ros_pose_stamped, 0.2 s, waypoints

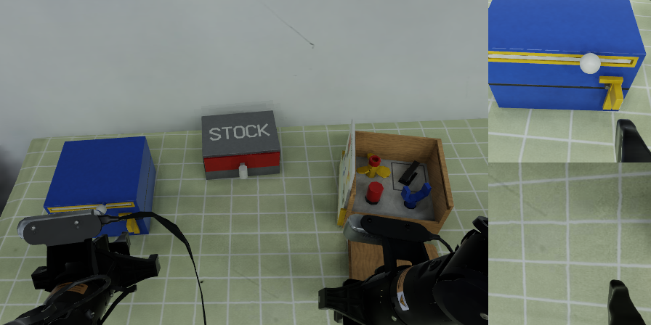R 226 -80 72, 27 25 -93, -3 -96 -27, 32. L 315 231 106, 85 3 -53, 6 -100 4, 21. Camera 24 42 581, 67 2 -74, -1 -100 -4
right_pose: {position: {x: 0.2261, y: -0.0798, z: 0.0725}, orientation: {x: -0.982, y: 0.035, z: -0.131, w: 0.133}}
right_gripper: {position: 0.0319}
left_pose: {position: {x: 0.3146, y: 0.2309, z: 0.1064}, orientation: {x: 0.873, y: 0.039, z: 0.487, w: 0.003}}
left_gripper: {position: 0.0215}

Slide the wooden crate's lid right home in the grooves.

right_pose: {position: {x: 0.2126, y: -0.1360, z: 0.0635}, orientation: {x: -0.992, y: 0.093, z: -0.085, w: 0.011}}
left_pose: {position: {x: 0.3147, y: 0.2309, z: 0.1064}, orientation: {x: 0.873, y: 0.039, z: 0.487, w: 0.003}}
left_gripper: {position: 0.0220}
